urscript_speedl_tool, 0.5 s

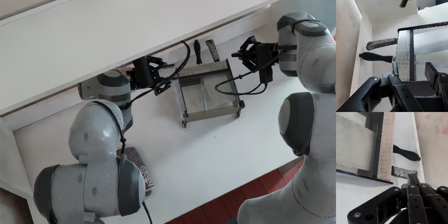R 242 1071 679, -71 60 37, -21 -67 71, 0. L 18 1082 614, 84 38 38, 30 26 -92, 43. Camera 1256, 0 92 39, 100 0 0

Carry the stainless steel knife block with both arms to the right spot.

speedl(in_tool([-0.045, -0.050, 0.014, 0.48, 0.07, 0.45]), a=5) # right
rq_move(255) # right
speedl(in_tool([-0.109, 0.013, 0.020, -0.18, -0.14, -0.09]), a=5) # left
rq_move(163) # left
